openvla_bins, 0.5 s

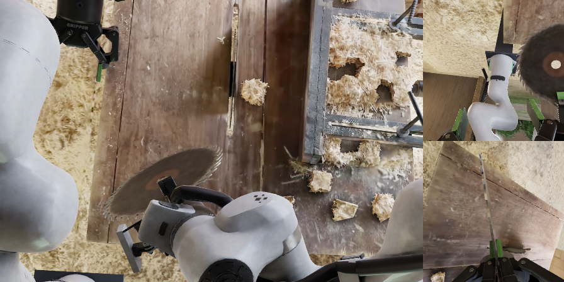R -77 103 960, -28 -23 93, -39 -86 -33, 4. L -255 -118 921, -23 84 49, 96 12 25, 87. Camera 1215, 0 -28 -96

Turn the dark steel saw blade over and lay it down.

144 167 159 164 134 190 0 129 128 128 128 128 128 254
